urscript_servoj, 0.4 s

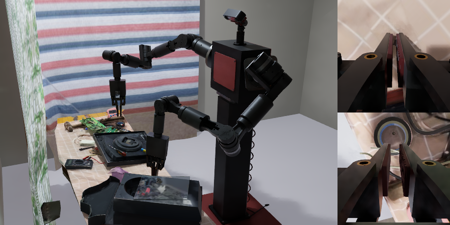R joints -73 40 98 -96 67 111 -40, 492 -441 76, -1 1 -100, 94 -34 -1, 10. L joints 41 72 -53 -83 -48 95 71, 490 257 1, 7 -5 -100, -74 67 -9, 4. Camera 936 1676 867, -32 -88 -34, -94 34 0
servoj([-1.2669, 0.6931, 1.7184, -1.6785, 1.1712, 1.9303, -0.7033]) # right
rq_move(224) # right
servoj([0.7083, 1.2597, -0.9243, -1.4476, -0.8461, 1.6600, 1.2321]) # left
rq_move(243) # left

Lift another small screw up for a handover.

rq_move(218) # right
servoj([0.6966, 1.2820, -0.9298, -1.4299, -0.8349, 1.6641, 1.1645]) # left
rq_move(255) # left
